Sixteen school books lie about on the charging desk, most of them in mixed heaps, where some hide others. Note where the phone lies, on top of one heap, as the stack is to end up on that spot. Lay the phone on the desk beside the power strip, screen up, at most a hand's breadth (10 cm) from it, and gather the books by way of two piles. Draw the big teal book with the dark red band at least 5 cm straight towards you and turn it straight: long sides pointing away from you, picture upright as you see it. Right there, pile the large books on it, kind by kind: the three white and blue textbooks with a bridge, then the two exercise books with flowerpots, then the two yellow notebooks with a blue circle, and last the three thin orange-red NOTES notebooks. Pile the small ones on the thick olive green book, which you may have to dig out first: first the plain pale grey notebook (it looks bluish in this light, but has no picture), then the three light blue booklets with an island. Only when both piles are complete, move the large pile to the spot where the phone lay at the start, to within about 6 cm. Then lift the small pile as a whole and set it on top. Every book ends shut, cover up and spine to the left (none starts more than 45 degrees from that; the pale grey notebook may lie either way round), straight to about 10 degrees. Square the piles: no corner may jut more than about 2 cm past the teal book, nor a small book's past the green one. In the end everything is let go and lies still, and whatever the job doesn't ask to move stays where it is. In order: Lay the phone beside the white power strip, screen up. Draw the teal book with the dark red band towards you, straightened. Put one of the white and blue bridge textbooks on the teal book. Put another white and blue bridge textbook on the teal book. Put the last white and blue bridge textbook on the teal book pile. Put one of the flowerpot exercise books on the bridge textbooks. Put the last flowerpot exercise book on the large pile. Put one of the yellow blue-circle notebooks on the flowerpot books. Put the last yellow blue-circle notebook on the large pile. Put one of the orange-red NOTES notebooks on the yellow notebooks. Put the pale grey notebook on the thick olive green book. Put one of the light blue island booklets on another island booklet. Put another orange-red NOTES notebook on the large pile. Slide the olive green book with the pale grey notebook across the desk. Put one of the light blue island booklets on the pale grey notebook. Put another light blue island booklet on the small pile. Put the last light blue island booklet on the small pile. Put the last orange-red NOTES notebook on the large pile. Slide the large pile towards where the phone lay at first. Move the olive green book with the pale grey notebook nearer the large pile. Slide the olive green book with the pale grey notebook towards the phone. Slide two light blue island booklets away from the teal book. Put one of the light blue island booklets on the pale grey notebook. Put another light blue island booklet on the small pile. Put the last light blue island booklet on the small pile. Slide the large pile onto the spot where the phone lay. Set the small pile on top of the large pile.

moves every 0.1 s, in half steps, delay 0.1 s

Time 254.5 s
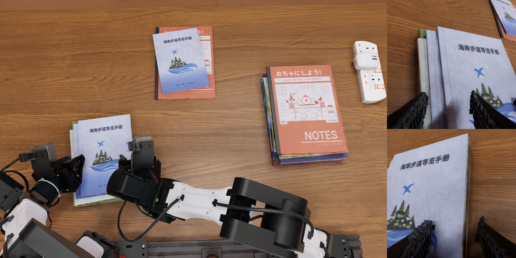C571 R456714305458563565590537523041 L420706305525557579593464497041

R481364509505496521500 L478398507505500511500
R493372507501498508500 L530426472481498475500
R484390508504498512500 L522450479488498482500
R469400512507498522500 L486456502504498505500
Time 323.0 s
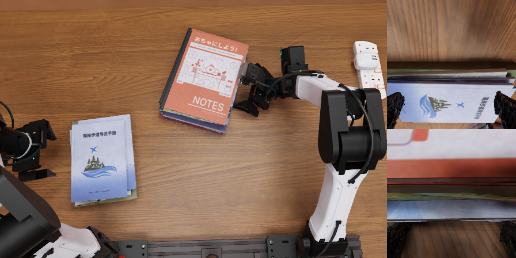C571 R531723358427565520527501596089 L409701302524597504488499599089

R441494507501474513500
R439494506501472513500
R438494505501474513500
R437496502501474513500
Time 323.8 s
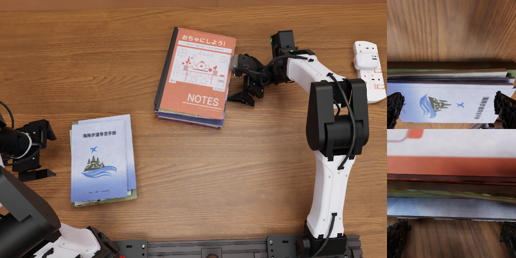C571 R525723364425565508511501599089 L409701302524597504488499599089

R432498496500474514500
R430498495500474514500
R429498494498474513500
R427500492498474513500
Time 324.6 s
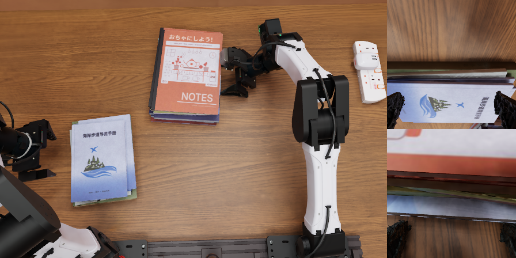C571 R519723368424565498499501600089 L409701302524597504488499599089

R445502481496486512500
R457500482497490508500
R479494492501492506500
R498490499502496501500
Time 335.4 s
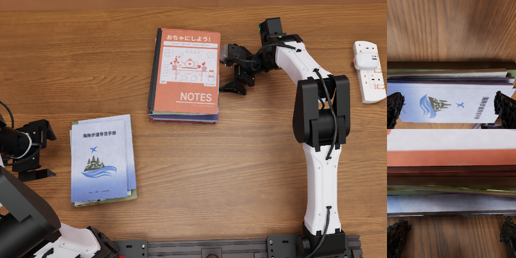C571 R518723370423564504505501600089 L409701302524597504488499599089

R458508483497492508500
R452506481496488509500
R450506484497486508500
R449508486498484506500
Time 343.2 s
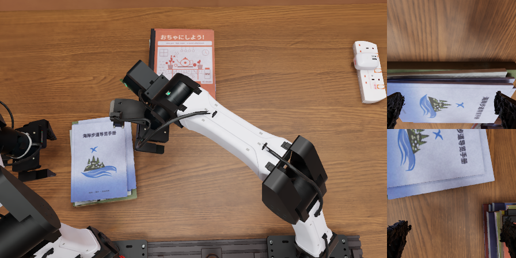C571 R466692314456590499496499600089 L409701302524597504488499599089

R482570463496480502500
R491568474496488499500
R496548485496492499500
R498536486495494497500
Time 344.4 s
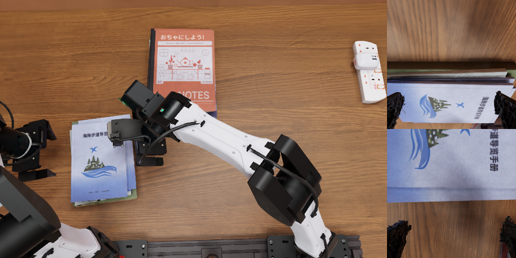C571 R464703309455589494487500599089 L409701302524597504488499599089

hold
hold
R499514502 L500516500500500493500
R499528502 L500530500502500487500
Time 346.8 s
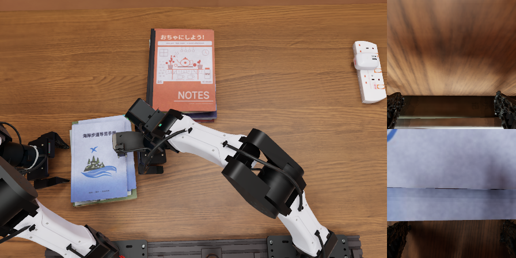C571 R462723309455589494487500599089 L411721302546589507487499599089

R490500500 L509502501
R480502498501500498500 L519502504
R473498493500498500500 L528502502500498497500
R469496488500496503500 L531496505499498494500
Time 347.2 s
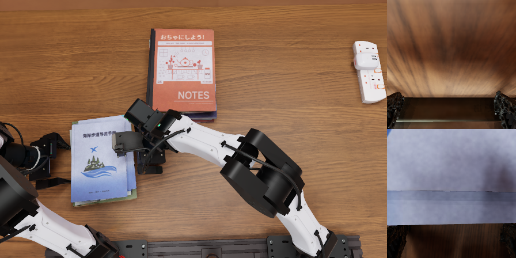C571 R460723309455589494487500599089 L413723302547588506489499599089

R467486481497494508500 L534490507501494488500
R457476474494490515500 L547488509503494482500
R439456465491486523500 L564484513505492472500
R422438455489480534500 L582478516508492461500
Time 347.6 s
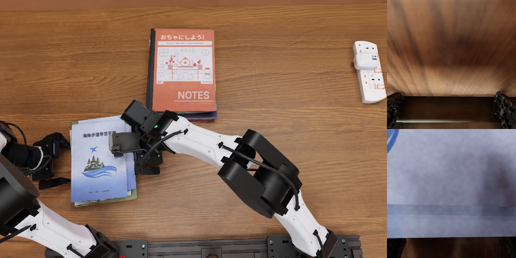C571 R460723308455589494487500599089 L414723302547588507487499599089

R404414445487476542500 L597470522512488452500
R387388435485470553500 L611460527514486442500
R386370436485470556500 L607450532518486444500
R385350438488470558500 L604442537519486445500
R380324437491470562500 L603430541521486446500
R377296438492468567500 L603416545525486447500
R377272435492468570500 L605404545526484445500
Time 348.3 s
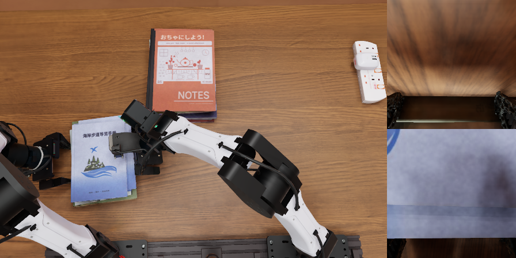C571 R460723308455589494486500599089 L414722302548588507487499599089

R374250433493466576500 L605392549529484445500
R383238427493466576500 L611382547529486445500
R392228424493468576500 L614374544528486446500
R406222419495468577500 L624372539527486448500
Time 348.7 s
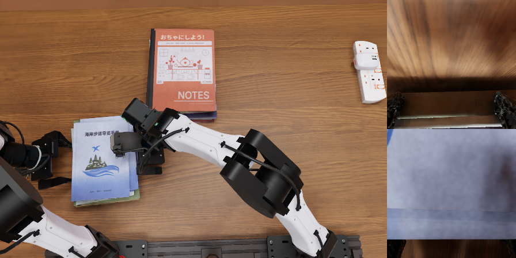C571 R463718307457590492487502599089 L417713301549586509487496599089

R420224416495470577500 L635374534524488448500
R439246410490472574500 L651380528520488443500
R457278398483474566500 L665388519514486439500
R466300400478476563500 L673394519512484435500
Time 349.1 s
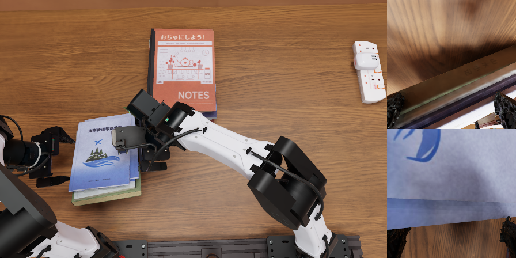C571 R467706307453588497485496599089 L423704301547588510494492600089

R468302406478478563500 L673396522510482434500
R469308412479480564500 L674394527511480432500
R470316415479480564500 L675392530510480431500
R471326423479480564500 L676390531508482427500
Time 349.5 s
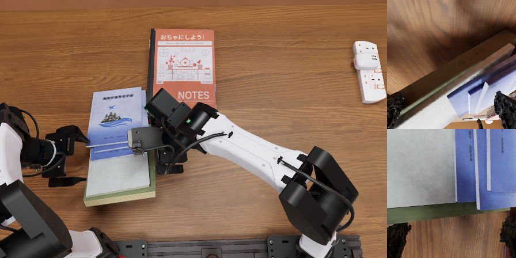C571 R478699305453588498487496599089 L434699300547588508500491600089

R472334429478480563500 L679388534506482426500
R472344436479480561500 L682388538505484423500
R472354443479480561500 L684384542505484420500
R472364456482480561500 L686384548503486419500
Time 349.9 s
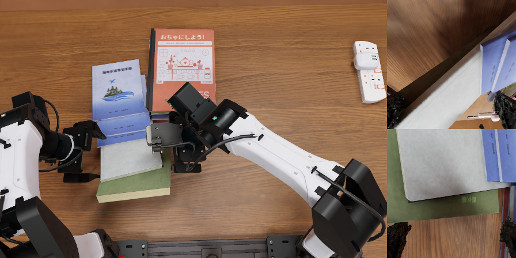C571 R490693306451587498490497599089 L446695301547588502506494600089

R471370465482482561500 L688382557503486416500
R468380473482482561500 L690382568503488416500
R465388477482480561500 L692384572501488415500
R459394481481480562500 L690386581501490415500
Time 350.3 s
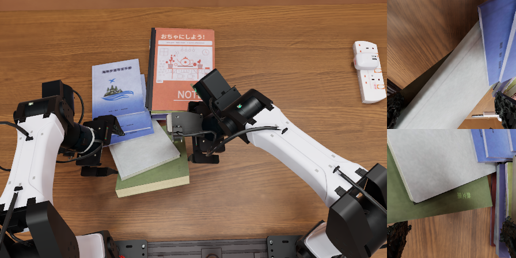C571 R500691313451587502495495600089 L456694305547588498509497600090

R451398483479478564500 L686384583500490414500
R437398492481476565500 L677384593503490416500
R423396497480474567500 L664388601505490423500
R409398511484474564500 L652388614509490425500
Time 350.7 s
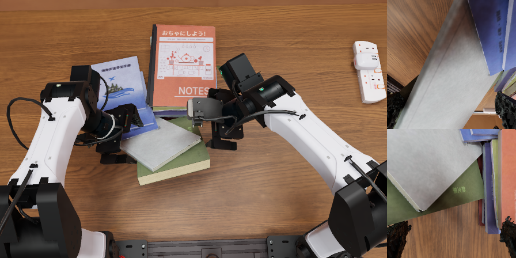C571 R510692323451587503497495600089 L466694313550586492510503599091

R400400517484474564500 L644388622510490426500
R390404520485474563500 L636390623512492428500
R384406519485476563500 L631392619515494430500
R380410513485476563500 L629394616516494433500
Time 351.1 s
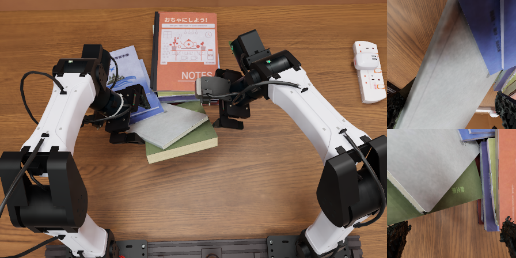C571 R512691336450587504497494600089 L468694327552585494508503600091

R378414510483476562500 L628396610515496434500
R374416504485476560500 L627398604513496436500
R372420500485476560500 L629400598512498438500
R370422497484476557500 L628402593512498438500
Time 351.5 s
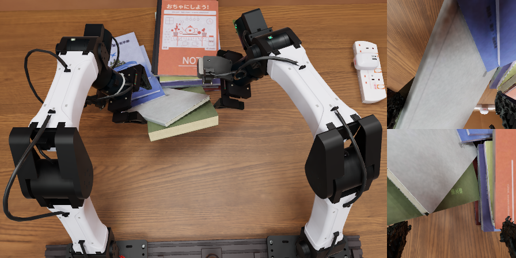C571 R513690348449586505497493600089 L469693339553585495507501600091

R370426494484476557500 L629404588512500438500
R368428490484476557500 L630406582512500438500
R367430487482478556500 L631408578511500439500
R366434486484478554500 L631412578513500440500
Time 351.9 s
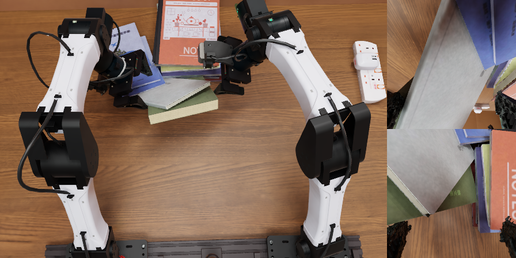C571 R512689354448585503497494600089 L468692345552585494506504600091

R369440491486478554500 L635414583517500438500
R372450488489480551500 L639424584517502438500
R376460486487480547500 L644434580517502438500
R384488474481480541500 L644460570512502442500
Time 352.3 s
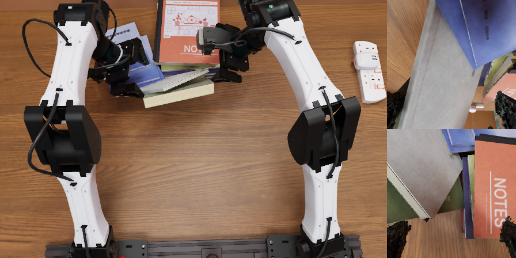C571 R510686362443582505497491600089 L466689352552585496505502600091

R388516468477480533500 L647484559506504446500
R395532455473482528500 L647502545500504448500
R398538447474482526500 L644516535499504450500
R396524446478482528500 L641518529496504453500
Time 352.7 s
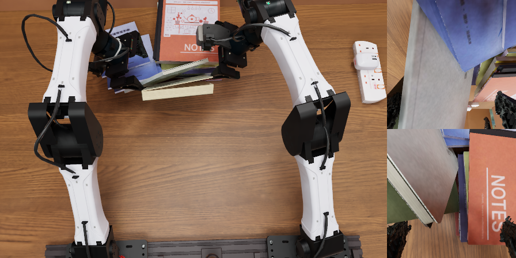C571 R507692363441581501495496600089 L473691360560580501505496600091

R423516450481486521500 L588516501490502473500
R501526488491502496500 L496518512497492500500
R545544512496510478500 L440526516498486523500
R565550519500512468500 L416534519499484536500
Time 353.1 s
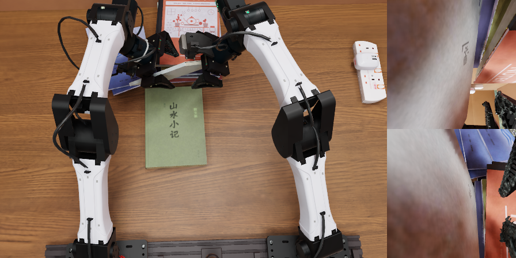C571 R500695359439579495492500600089 L483695360565576496508498600090

R576550524502514462500 L403536520500484542500
R583542522501514467500 L401530516500484539500
R585532521502512470500 L402524514499486536500
R574516513501508478500 L417508510499488526500
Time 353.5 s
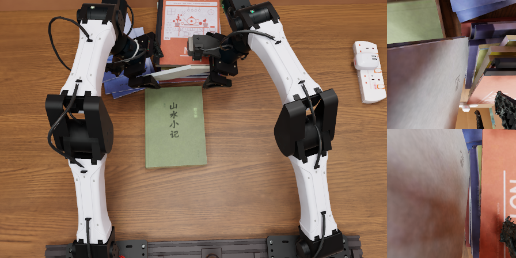C571 R510700362451587499498499600089 L472699362553585500503498600090

R557498506499504487500 L431494510500492517500
R541470494 L448466505503496520500
R530446489 L458446497504498522500
R517406483508496503500 L469416485510498534500
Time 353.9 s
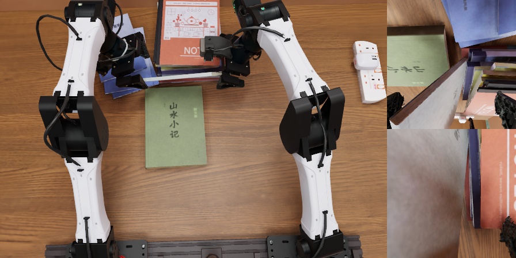C571 R518700360458591495500505600089 L464695360545589498501502600090

R508370479511496505500 L476396478516496543500
R502380487515498506500 L480410483516496536500
R496402502520498509500 L490418497520496524500
R496434502516498509500 L488442504515494513500
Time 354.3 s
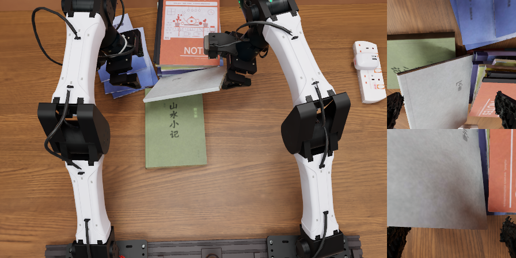C571 R519691358459591495500505600089 L463687358533594501502499600090

R497448500511498508500 L484464501507494510500
R497448500511498508500 L487466501509494509500
R497448500511498508500 L490468503508494506500
R496452499510498507500 L492472501507496505500
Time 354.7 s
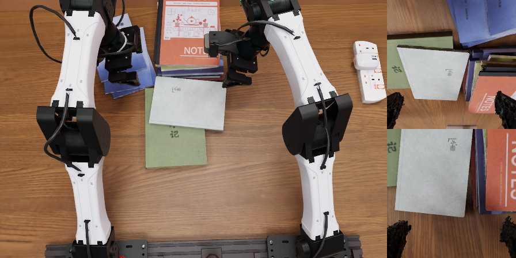C571 R519690358458591497500504600089 L462686358530595501501498600090

R497462500508498506500 L494476501505498503500
R499482502 L497480500
L500490500
R503506500 L501496498
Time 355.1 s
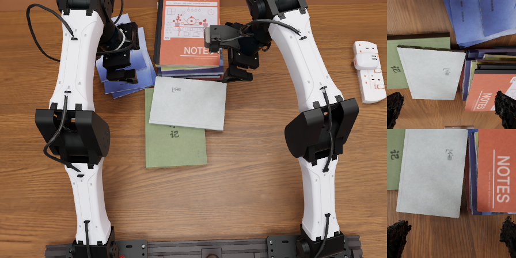C571 R518684358455589501499499600089 L461683358529596504500496600090

R503506500
R503506500
R503506500
R503506500
R503506500
R503506500
R501506498
R501506498
R501506498
R501504498
hold
R500506490498500499480 L506506492500500500479
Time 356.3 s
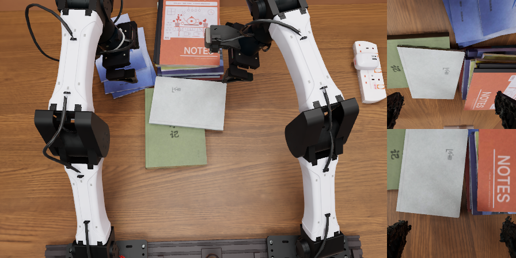C571 R519684358455589501499499600089 L461683358529596505500495600090

R498508482498500499480 L512508486500500500479
R496504478502510497490 L515504486510510500490
R494488484508520496500 L512500489520518499500
R495480482507534493500 L512500486529530501500
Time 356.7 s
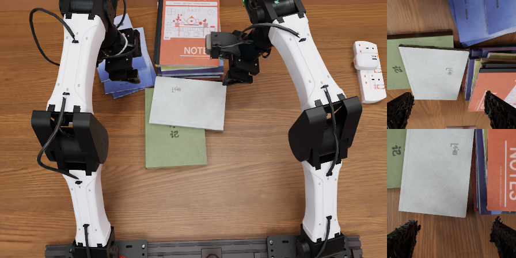C571 R520687355456590503504499600070 L463684356529595509504489599070

R492484480507544490500 L512500484532540503500
R493494475506554492500 L514504480537550507500
R497500473505562493500 L515508482543556508500
R501500474506568499500 L515510479545558512500
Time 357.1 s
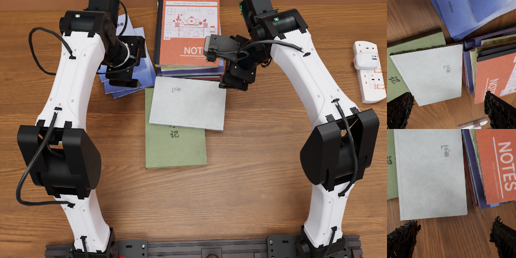C571 R519687352460590518528493596070 L466684354531592525525467591070

R500500476508572503500 L515510476548560515500
R502502477507574507500 L513512478549560517500
R502504477508576513500 L513514478548560522500
R503506478509578519500 L515516479547558523500
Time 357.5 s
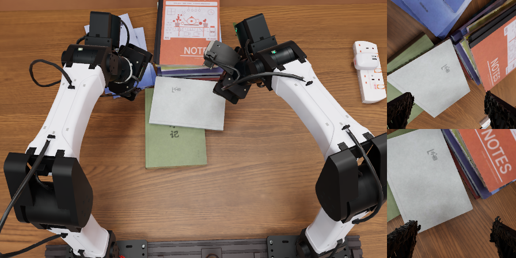C571 R518688348464587535554489583070 L468685351533586540548449571070

R505506479509578521500 L517518480548558526500
R507508480509578529500 L514520480551556529500
R507508483510576534500 L513522482551554531500
R509512484510574539500 L511524481550552533500
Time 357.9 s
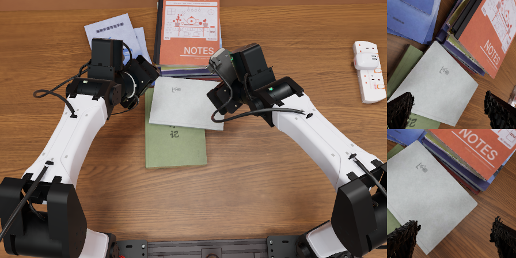C571 R517689344466578553580494560070 L471686349536575555569439539070

R508512486510574541500 L512526484549550535500
R506514487509570546500 L509528484548546536500
R510514490510566549500 L509528487546544535500
R512514494507560546500 L508528489542540534500
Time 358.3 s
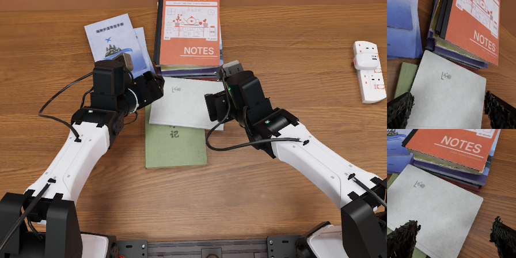C571 R516693341468565570594515529070 L472690347539562568584446502070

R512514496506554543500 L507526490539536532500
R509510501507546539500 L507522493532530527500
R509508501506538533500 L507520493527526524500
R509516501503530524500 L508524496517520517500
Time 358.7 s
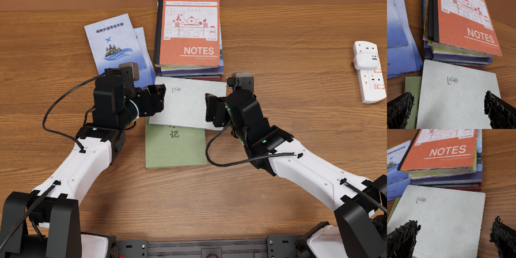C571 R516694341471555578594533512070 L472692346539554574589459483070

R506528502501522516500 L509536494511516512500
R504526501500514507500 L508534496504512508500
R504528498497510500500 L507534493497510505500
R501518498498508499500 L508526496496508502500
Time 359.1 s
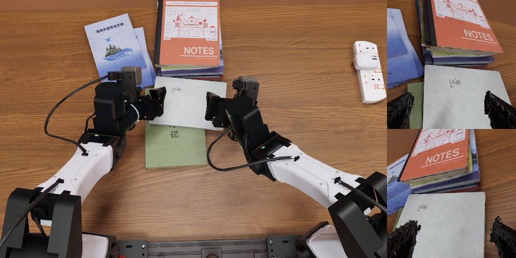C571 R517696341472554580592538507070 L472693346540553575590463479070

R500514500501506498500 L508522496496508502500
R500514500501506498500 L508522496496508502500
R502516501500506497500 L507522497496506502500
R503512500 L507518497497506500500
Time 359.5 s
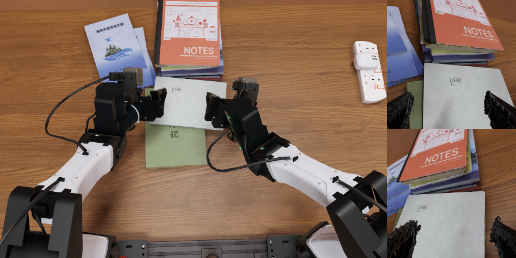C571 R517697341473554580592538506070 L473695345541554574590463477070

R502504501 L504510498
L503504500
hold
hold
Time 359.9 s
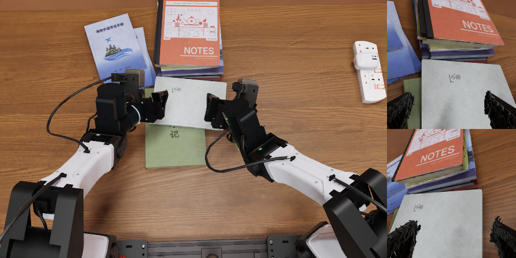C571 R517698341475554580593537504070 L474696345542554573590463476070

hold
hold
R497522508 L502522504
R494542515 L504544508
R498566513 L505566503
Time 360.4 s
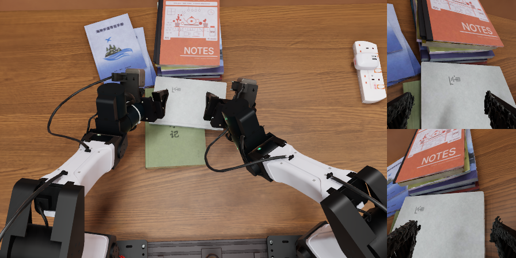C571 R515701343474552581592539505070 L474700347542552574589463475070

R501576508495498497500 L506574499
R503564502 L504560498
R506552499 L502548497
R506532499 L501530498
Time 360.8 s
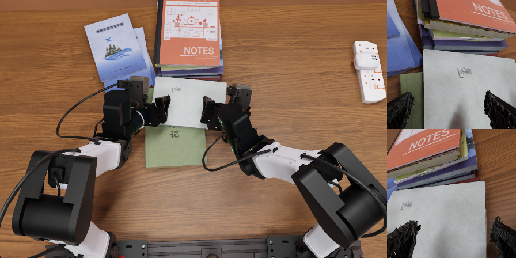C571 R515711343474553581592538505070 L474709347543553573589463475070

R506522499 L503520500
R504518501 L503516500
R504518501 L501516498
R506514499 L501512498
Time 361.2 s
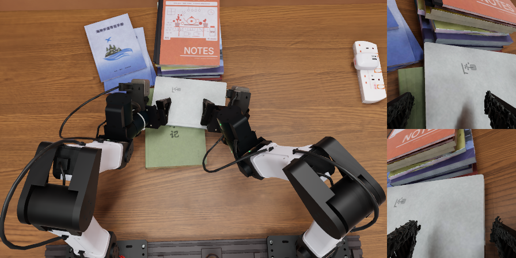C571 R515713343474553581592538505070 L474712347543553573589463475070

R506510499 L500506500
R504504501
R504504501
R504504501
R504504501
R504504501
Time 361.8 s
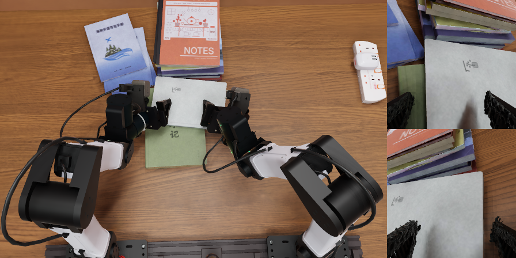C571 R515714343474553580592538505070 L474712346543554573589463475070

R504504501
hold
hold
hold
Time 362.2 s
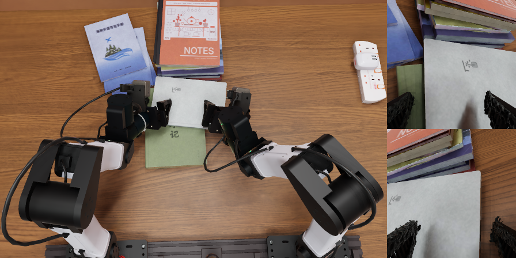C571 R516714343474554580593538505070 L475712346543554573589463475070

hold
R489498492 L508502496500496500500
R477500484 L517502493
R467496484500498503500 L526502487498502496500
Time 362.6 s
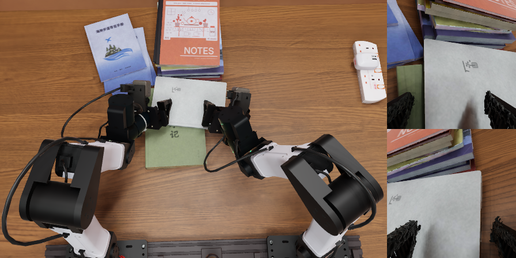C571 R515714343473554580593537506070 L476712346542554573590464475070

R460492484500494507500 L529500484497508493500
R461488490499490512500 L532498483497512490500
R452484488498486513500 L541496477496518488500
R440480485497482518500 L551494473496522485500
